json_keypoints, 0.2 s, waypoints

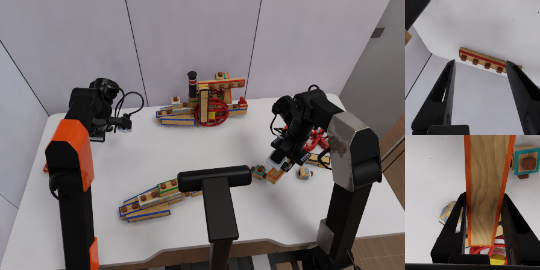R 255 -252 98, -10 10 -99, 78 63 -2, 31. L 440 334 116, 34 40 -85, -94 5 -35, 51. Camera -175 45 830, 62 -7 -78, -11 -99 0
{"right": {"points": [267.0, -263.5, 216.9, 235.3, -267.9, 98.4, 275.2, -235.8, 97.6]}, "left": {"points": [398.8, 286.4, 218.3, 406.6, 335.8, 103.6, 473.0, 331.9, 128.3]}}

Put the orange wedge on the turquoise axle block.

{"right": {"points": [272.1, -263.7, 207.5, 249.8, -258.5, 89.3, 263.3, -243.8, 89.1]}, "left": {"points": [423.7, 335.3, 195.4, 419.0, 405.8, 92.1, 487.6, 399.5, 109.1]}}
